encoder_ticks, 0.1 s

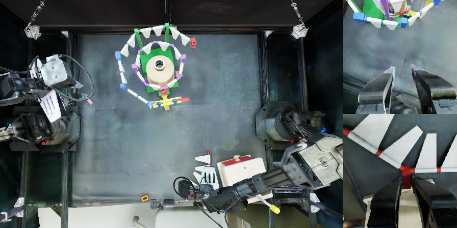R joints 34 23 11 2 68 35, -215 -171 29, 10 -19 -98, 100 0 10, 12. L joints 24 -42 28 0 72 0, 99 250 298, 19 -49 -85, -92 -38 2, 23. Camera -20 6 857, 9 -2 -100, -1 -100 2
2432,2304,2177,2067,2818,2446,12,2317,1572,2365,2045,2871,2050,23

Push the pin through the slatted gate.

2433,2297,2174,2067,2827,2447,0,2318,1573,2372,2045,2866,2064,24
